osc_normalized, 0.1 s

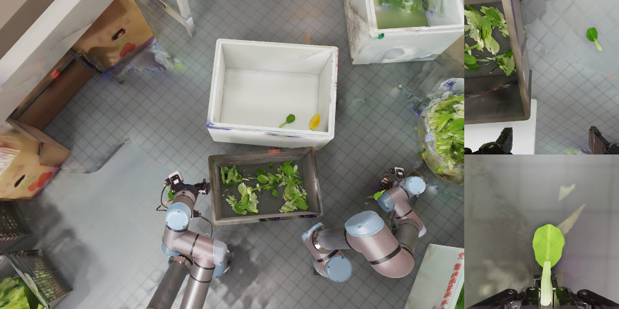R 364 -588 18, 0 0 -100, 64 76 0, 13. L 367 345 425, 47 0 -88, 0 100 1, 88. Camera 259 113 1722, 17 6 -98, 1 -100 -6

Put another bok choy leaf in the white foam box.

[0.005, -0.002, 0.059, 0.000, 0.000, 0.000, 1.00, 0.000, 0.000, 0.000, 0.000, 0.000, 0.000, -1.00]
